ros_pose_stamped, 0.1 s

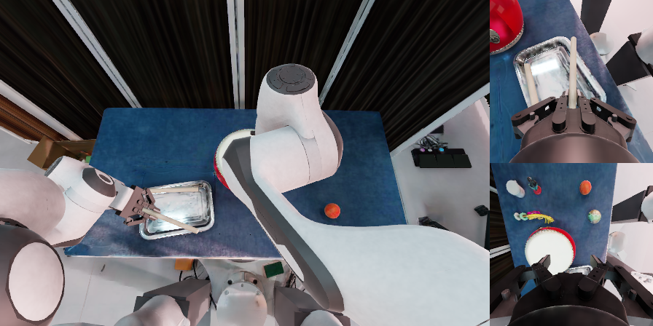R 437 -40 277, 0 0 -100, -100 -6 0, 85. L 316 327 49, -14 -48 -86, -96 28 0, 16. Camera 193 5 873, 38 3 -93, 8 -100 0
right_pose: {position: {x: 0.4371, y: -0.0404, z: 0.2775}, orientation: {x: 0.727, y: -0.687, z: 0.000, w: 0.003}}
right_gripper: {position: 0.0847}
left_pose: {position: {x: 0.3159, y: 0.3268, z: 0.0486}, orientation: {x: 0.581, y: -0.771, z: 0.156, w: 0.209}}
left_gripper: {position: 0.0158}

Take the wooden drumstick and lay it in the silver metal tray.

right_pose: {position: {x: 0.4370, y: -0.0403, z: 0.2775}, orientation: {x: 0.726, y: -0.687, z: 0.000, w: 0.003}}
right_gripper: {position: 0.0846}
left_pose: {position: {x: 0.3166, y: 0.3307, z: 0.0389}, orientation: {x: 0.579, y: -0.773, z: 0.151, w: 0.211}}
left_gripper: {position: 0.0000}
